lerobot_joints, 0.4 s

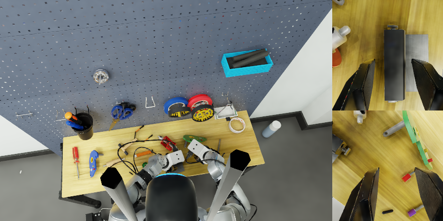R joints -25 -34 24 -4 -3 48 30, 298 -149 80, 49 26 -83, 75 -62 24, 40. L joints -42 8 -44 32 10 35 -37, 259 -42 22, 15 -48 -87, -96 -27 -2, 42. Camera 6 17 1128, 43 -3 -90, -4 -100 1
{"right_j1.pos": -25.0, "right_j2.pos": -34.4, "right_j3.pos": 24.0, "right_j4.pos": -4.0, "right_j5.pos": -3.4, "right_j6.pos": 48.0, "right_j7.pos": 30.1, "right_grip.pos": 49, "left_j1.pos": -41.8, "left_j2.pos": 8.0, "left_j3.pos": -44.0, "left_j4.pos": 32.2, "left_j5.pos": 9.6, "left_j6.pos": 34.8, "left_j7.pos": -37.1, "left_grip.pos": 51}

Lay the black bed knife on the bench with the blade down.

{"right_j1.pos": -25.0, "right_j2.pos": -34.4, "right_j3.pos": 24.0, "right_j4.pos": -4.0, "right_j5.pos": -3.1, "right_j6.pos": 48.0, "right_j7.pos": 30.1, "right_grip.pos": 48, "left_j1.pos": -42.0, "left_j2.pos": 7.2, "left_j3.pos": -43.9, "left_j4.pos": 35.2, "left_j5.pos": 9.5, "left_j6.pos": 32.1, "left_j7.pos": -36.1, "left_grip.pos": 10}
